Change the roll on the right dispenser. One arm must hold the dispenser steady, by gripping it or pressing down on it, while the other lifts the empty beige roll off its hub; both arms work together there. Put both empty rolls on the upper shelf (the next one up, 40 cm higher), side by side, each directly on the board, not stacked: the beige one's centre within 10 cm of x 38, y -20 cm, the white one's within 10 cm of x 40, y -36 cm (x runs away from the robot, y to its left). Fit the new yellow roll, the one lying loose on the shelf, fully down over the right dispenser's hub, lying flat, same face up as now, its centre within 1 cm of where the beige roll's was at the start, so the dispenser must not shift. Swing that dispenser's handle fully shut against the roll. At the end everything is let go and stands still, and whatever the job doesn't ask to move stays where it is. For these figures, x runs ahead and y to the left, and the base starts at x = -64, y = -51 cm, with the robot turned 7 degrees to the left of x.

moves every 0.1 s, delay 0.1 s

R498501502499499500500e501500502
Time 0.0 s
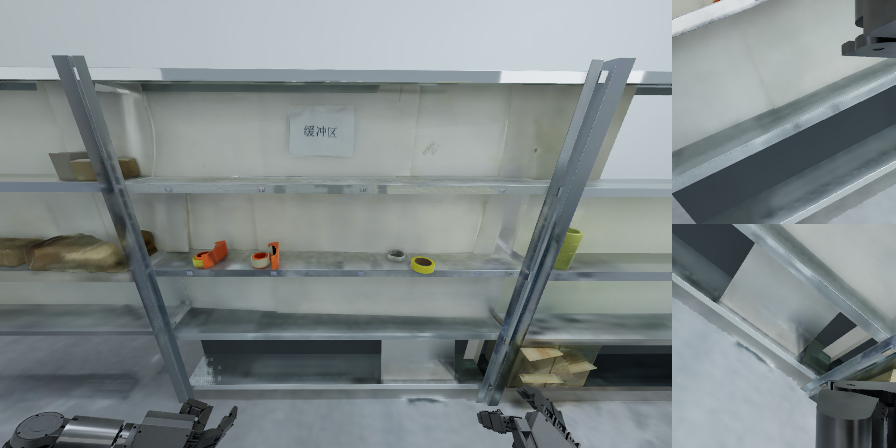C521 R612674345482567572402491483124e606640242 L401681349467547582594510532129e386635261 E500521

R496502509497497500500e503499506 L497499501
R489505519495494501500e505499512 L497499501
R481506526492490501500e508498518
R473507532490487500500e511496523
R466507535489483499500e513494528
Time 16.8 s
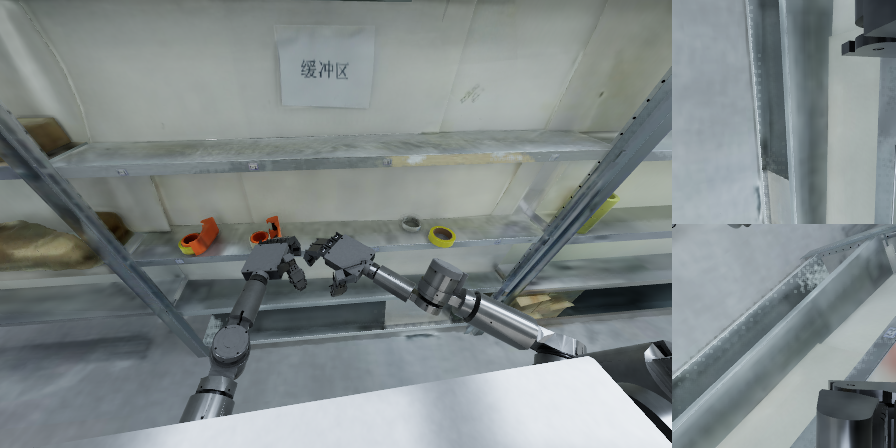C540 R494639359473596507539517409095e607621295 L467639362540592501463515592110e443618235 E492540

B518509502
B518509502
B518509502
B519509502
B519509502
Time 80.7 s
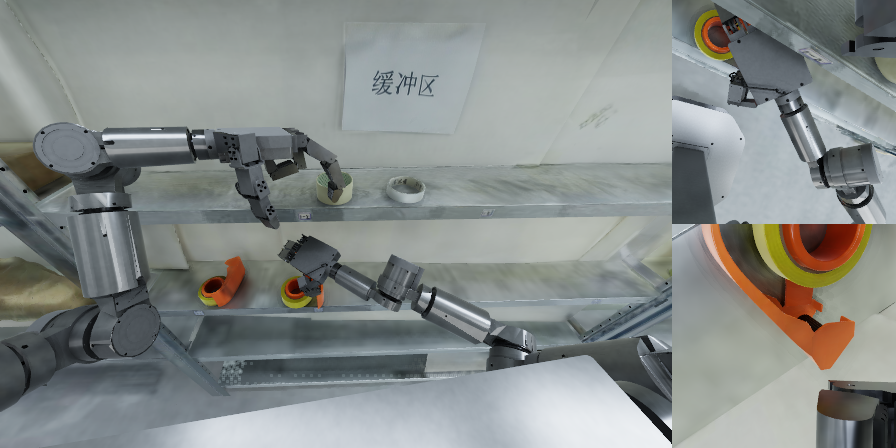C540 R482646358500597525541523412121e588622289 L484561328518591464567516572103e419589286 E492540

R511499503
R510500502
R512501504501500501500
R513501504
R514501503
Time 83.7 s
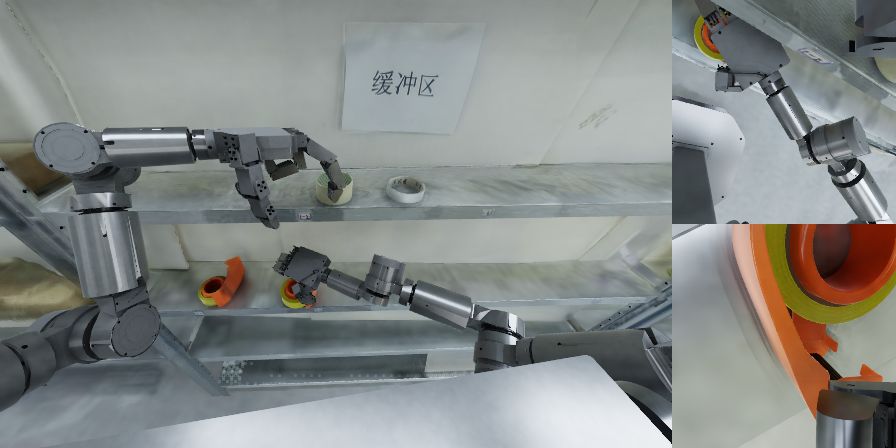C540 R475660358505599516549512414121e581615295 L484561328518591464567516572103e419589286 E492540

R493510499494498495500
R493510500494498495500
R496505500496499497477
R498500500499499499477
R499500500500499499505
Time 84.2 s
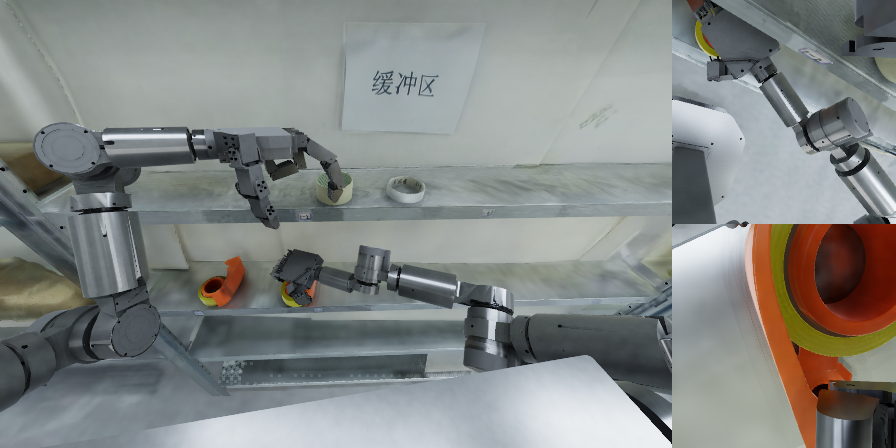C540 R472665358512599507552499415098e576606302 L484561328518591464567516572103e419589286 E492540

R500500500
hold
hold
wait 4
R500500500500500500524
R500499500500500500524
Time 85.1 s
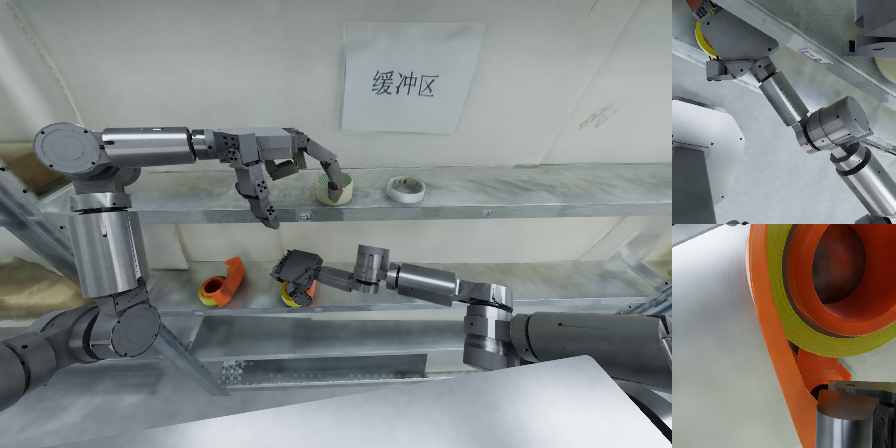C540 R472665358513599507552499415103e575605303 L484561328518591464567516572103e419589286 E492540

R500499500500500500514
R500500500500500500507
hold
hold
hold
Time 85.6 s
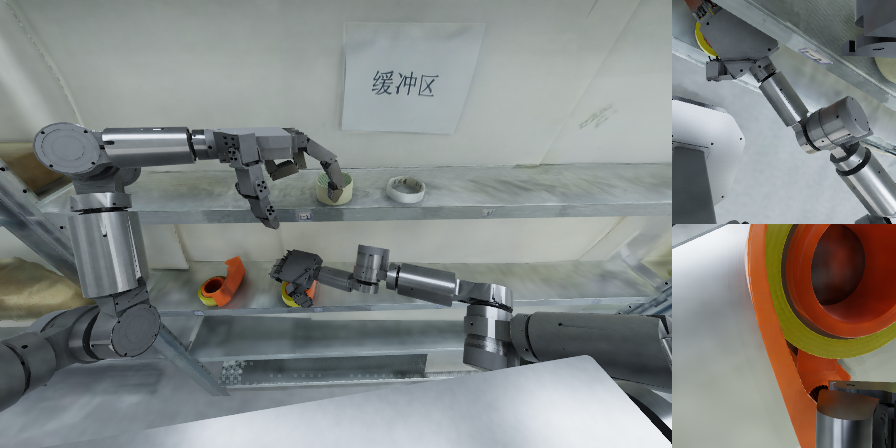C540 R472665358513599507552499415120e576605303 L484561328518591464567516572103e419589286 E492540

hold
R500493500501501502500
R500488500501502504500
R500487500501501504500e508503501
R501489500501501502500e507500502
R502488502503501502500
R500487500501501504500
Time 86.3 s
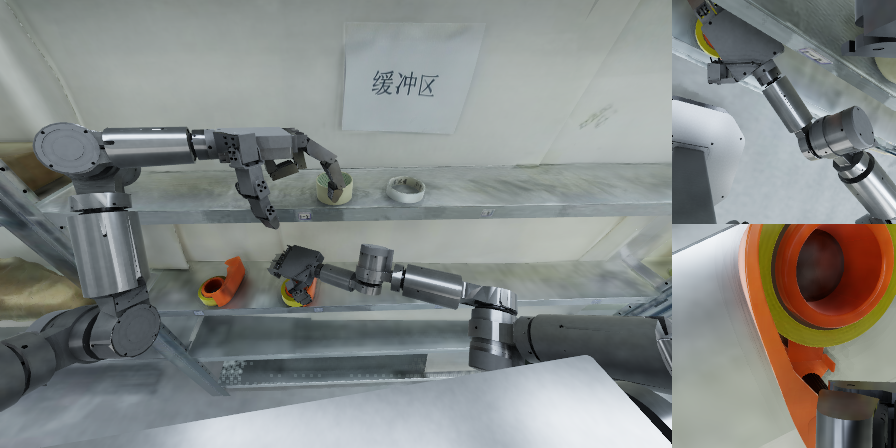C540 R472658357507599509551504414120e579607302 L484561328518591464567516572103e419589286 E492540

R500488499501501504500
R501487500501501504500
R501489500501501503500
R503489498500501505500
R504488496499500509500
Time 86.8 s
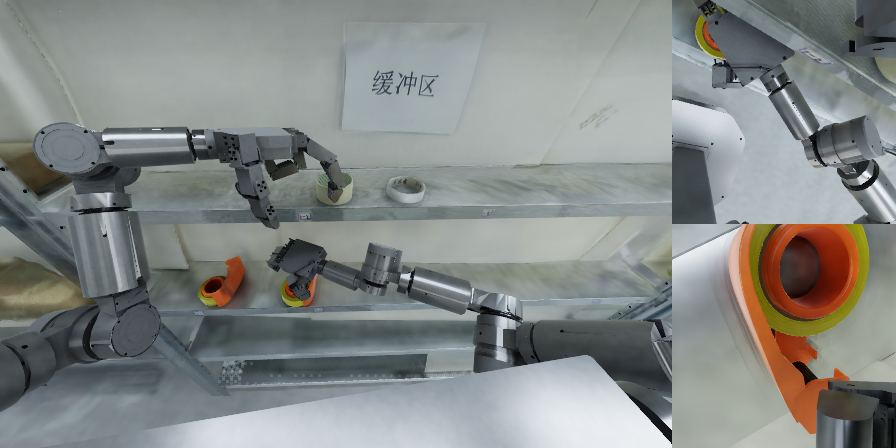C540 R472651357499599510549509413120e582611300 L484561328518591464567516572103e419589286 E492540

R505489496499499510500
R503494497500499505500
R505495496499499506500
R508493494497498511500
R508494494497498511500
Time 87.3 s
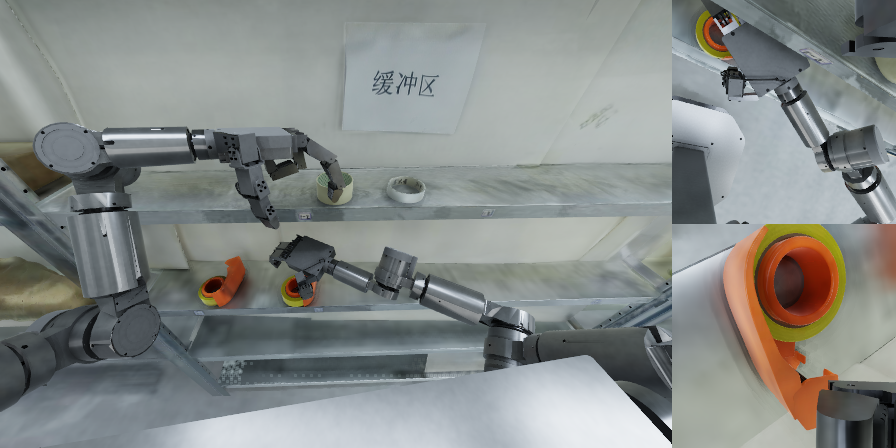C540 R474646355483598508548515414121e588617296 L484561328518591464567516572103e419589286 E492540

R504498497499499505500
hold
hold
hold
R504496497498499506500
R507493494497497512500
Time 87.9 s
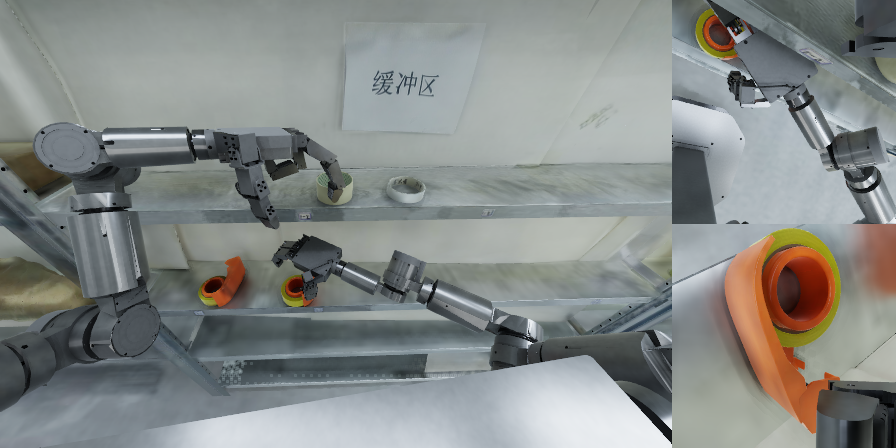C540 R476645353474597505548517414121e591620293 L484561328518591464567516572103e419589286 E492540

R508494494498497511500
R504497496499499505500
hold
hold
hold
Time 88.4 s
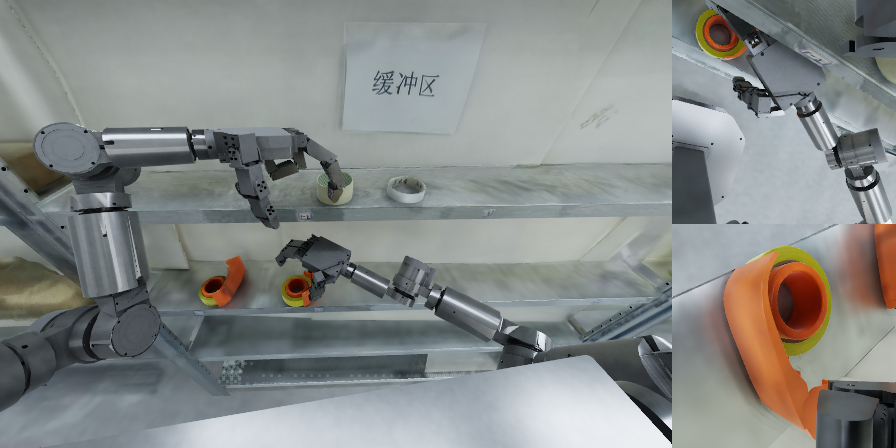C540 R479644352464593502548521415121e595623289 L484561328518591464567516572103e419589286 E492540

hold
hold
hold
hold
hold
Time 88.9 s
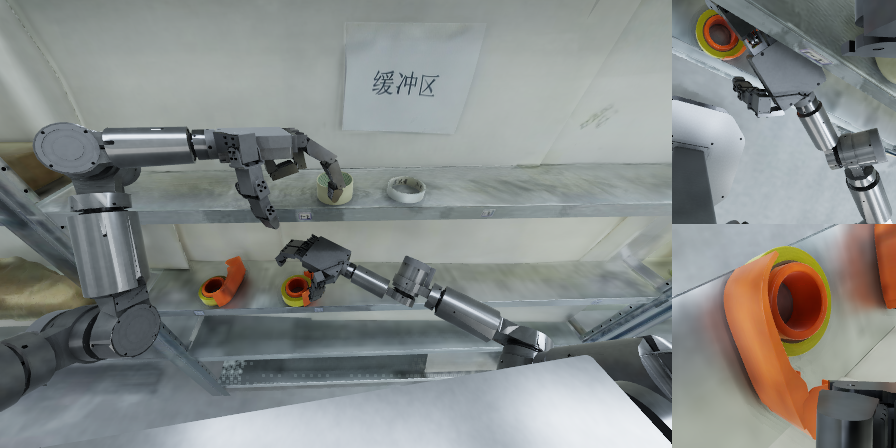C540 R479644352464593502548521415121e594623289 L484561328518591464567516572103e419589286 E492540

hold
hold
hold
hold
hold
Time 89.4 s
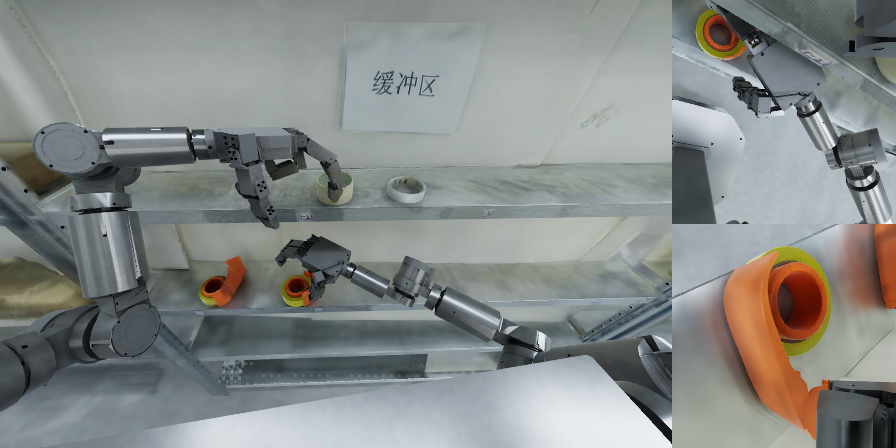C540 R479644352464593502548521415121e594623289 L484561328518591464567516572103e419589286 E492540

done
